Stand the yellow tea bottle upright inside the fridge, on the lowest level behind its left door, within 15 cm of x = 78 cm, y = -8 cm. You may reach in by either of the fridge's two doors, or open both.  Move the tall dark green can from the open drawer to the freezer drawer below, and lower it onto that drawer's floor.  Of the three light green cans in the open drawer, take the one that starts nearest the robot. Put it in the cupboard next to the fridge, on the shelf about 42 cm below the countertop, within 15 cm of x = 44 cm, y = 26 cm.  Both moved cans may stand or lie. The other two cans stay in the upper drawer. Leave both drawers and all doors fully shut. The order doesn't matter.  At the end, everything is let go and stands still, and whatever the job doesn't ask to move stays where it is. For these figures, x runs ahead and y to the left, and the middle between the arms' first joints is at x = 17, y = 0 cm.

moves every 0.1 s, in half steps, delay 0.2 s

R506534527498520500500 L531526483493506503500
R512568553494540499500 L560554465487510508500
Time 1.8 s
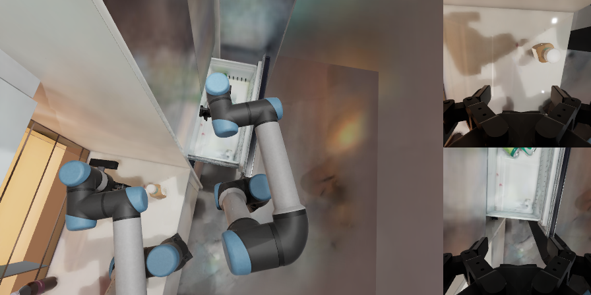C573 R498743356499600502599502490085 L399747282502600496599498488085

R520604578492560499500 L591580448482518511500
R521614582492564499500 L598588445482520513500
R523622587492568497500 L603594441480524513500
R523620587492568497500 L601596441480524513500
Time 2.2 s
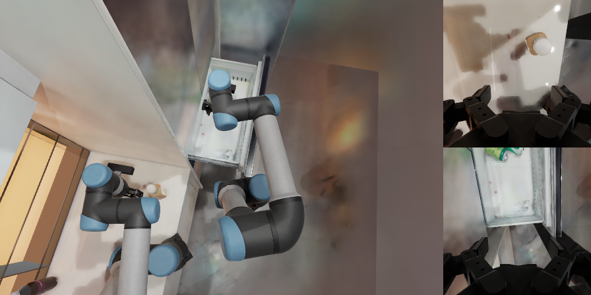C573 R500755366499600499594501465085 L410756276496599489598501481085

R523622587492568497500 L600600443480528513500
R523622587492566499500 L598602447481530515500
R521622584492566499500 L594610456483536518500
R521622584494566499500 L589614462487540520500
